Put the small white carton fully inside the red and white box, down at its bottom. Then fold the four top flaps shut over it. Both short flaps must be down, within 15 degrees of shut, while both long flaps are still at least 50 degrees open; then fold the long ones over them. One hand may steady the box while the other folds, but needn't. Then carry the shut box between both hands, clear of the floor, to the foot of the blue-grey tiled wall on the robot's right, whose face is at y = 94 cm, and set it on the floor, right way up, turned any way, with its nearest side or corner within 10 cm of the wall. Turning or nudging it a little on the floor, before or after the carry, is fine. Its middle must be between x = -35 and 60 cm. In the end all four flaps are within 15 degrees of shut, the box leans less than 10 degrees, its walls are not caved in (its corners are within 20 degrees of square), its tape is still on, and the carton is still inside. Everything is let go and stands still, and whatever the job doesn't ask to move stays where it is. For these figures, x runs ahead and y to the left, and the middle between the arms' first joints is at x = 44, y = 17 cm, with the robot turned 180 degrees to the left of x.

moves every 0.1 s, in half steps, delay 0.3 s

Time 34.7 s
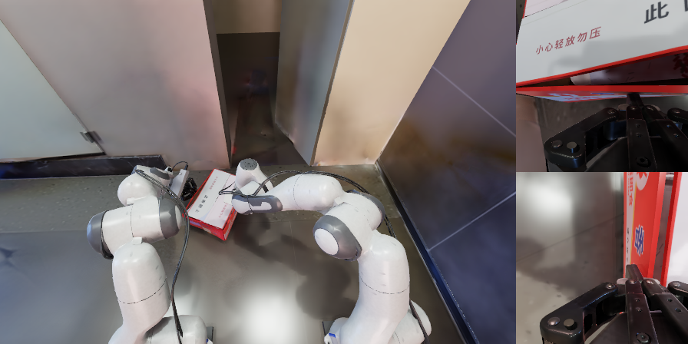C550 R473744403482598506408481534000e560632318 L420744425563575521470548418000e420632318

R642468445501514504500 L740484421489522493500
R642476445505514506500 L744494423492522494500
R636476448508514506500 L738492425493520495500
R633474450511514507500 L733488426495518494500
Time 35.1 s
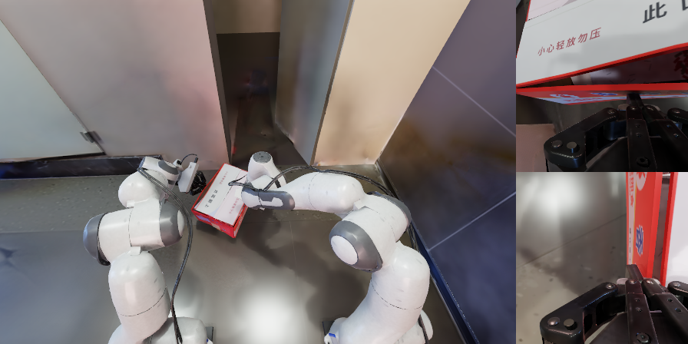C550 R494737398484599505410484540000e567622308 L441736422565574517466548419000e426627312

R630470453511514507500 L732484428495518491500
R631468457511512504500 L730482429495518491500
R631468460511512504500 L730482429495518491500
R631470463511512504500 L729484430494518492500
